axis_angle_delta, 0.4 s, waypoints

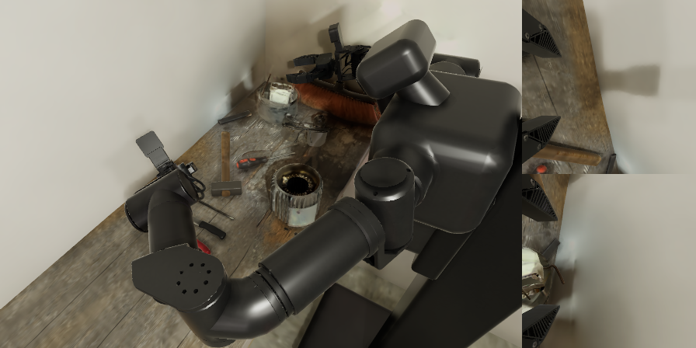R 483 -335 215, 92 26 -28, 27 -96 -1, 103. L 553 182 108, 59 -46 -66, -41 -88 24, 76. Camera -19 613 816, 38 -58 -72, -85 -53 -1

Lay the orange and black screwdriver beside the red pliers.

left position: 1.5 -11.8 1.9; rotation: 0.00 -0.42 -0.91 28.9; gripper: 7.7
